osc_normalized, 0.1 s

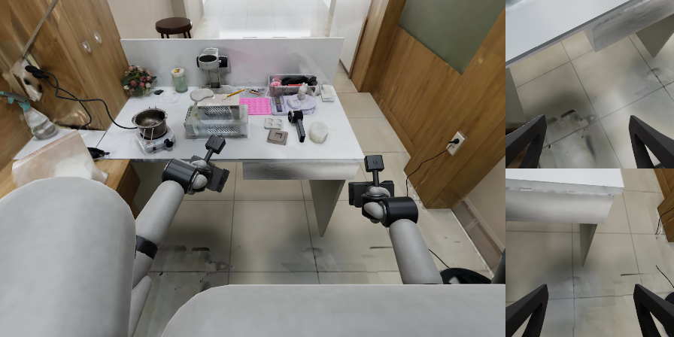R 545 -279 79, 77 -14 -63, -7 -99 14, 71. L 583 179 107, 64 -22 -73, -44 -89 -12, 70. Base. Camera 62 58 679, 69 1 -72, 0 -100 -1

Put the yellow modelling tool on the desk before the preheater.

[-0.061, 0.033, 0.019, 0.037, -0.017, -0.005, -0.37, 0.002, -0.126, 0.070, -0.017, 0.021, -0.131, -0.34, 0.000, 0.000, 0.000]
